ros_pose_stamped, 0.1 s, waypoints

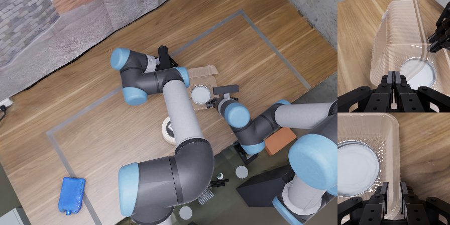R 466 -162 45, 44 -23 -87, -45 -89 0, 13. L 619 -78 137, -35 -68 -65, -89 45 0, 1. Camera 238 248 1252, 24 -16 -96, -57 -82 0
right_pose: {position: {x: 0.4656, y: -0.1619, z: 0.0445}, orientation: {x: 0.939, y: -0.225, z: 0.251, w: 0.062}}
right_gripper: {position: 0.0134}
left_pose: {position: {x: 0.6195, y: -0.0776, z: 0.1369}, orientation: {x: 0.475, y: -0.774, z: 0.218, w: 0.359}}
left_gripper: {position: 0.0014}

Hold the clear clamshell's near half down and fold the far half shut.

right_pose: {position: {x: 0.4694, y: -0.1670, z: 0.0445}, orientation: {x: 0.940, y: -0.223, z: 0.250, w: 0.063}}
right_gripper: {position: 0.0003}
left_pose: {position: {x: 0.6002, y: -0.0703, z: 0.1269}, orientation: {x: 0.478, y: -0.771, z: 0.221, w: 0.358}}
left_gripper: {position: 0.0004}
